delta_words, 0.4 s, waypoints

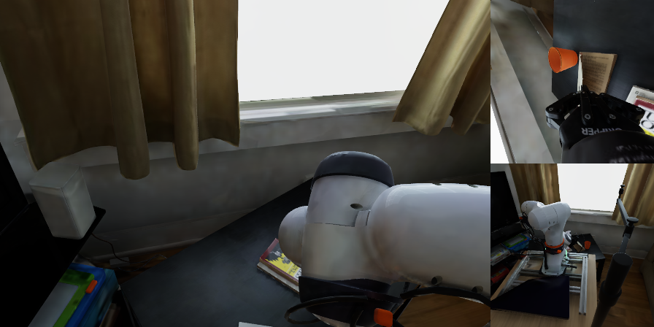R 352 780 664, 33 68 65, -40 73 -56, 2. Camera 863, 3 60 80, 100 -6 0

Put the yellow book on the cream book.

R left 4 down 15 near 9 tipaway 0 open 24
